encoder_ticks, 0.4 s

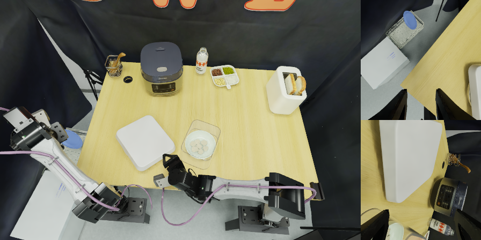R joints 80 98 58 4 34 -69, 171 116 158, 66 57 -49, 36 33 87, 70. L joints 52 74 92 -78 6 11, 186 532 314, 39 34 -86, 64 -77 -1, 29. Camera -100 49 1009, 49 3 -87, 7 -100 0
2959,3160,2703,2097,2433,1260,70,2643,2893,3098,1165,2111,2174,29

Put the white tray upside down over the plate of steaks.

2960,3183,2712,2061,2423,1257,70,2643,2893,3098,1165,2111,2174,30
